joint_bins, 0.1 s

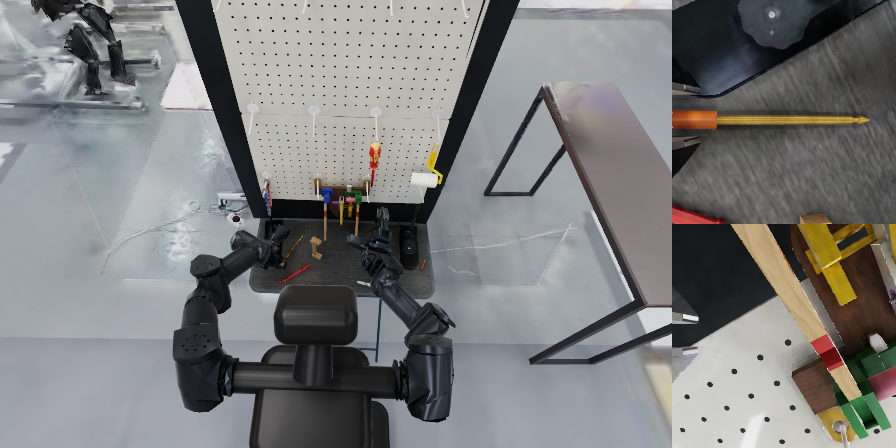R joints -30 -17 48 -60 18 16 -48, 656 -201 249, 96 -14 24, -28 -46 84, 18. L joints -56 21 -82 -43 65 45 -4, 547 201 18, 28 -14 -95, -47 -88 -1, 32. Camera -149 -43 1369, 55 1 -83, 3 -100 1

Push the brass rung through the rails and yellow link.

128 128 128 128 128 128 128 44 128 126 127 131 127 128 125 0
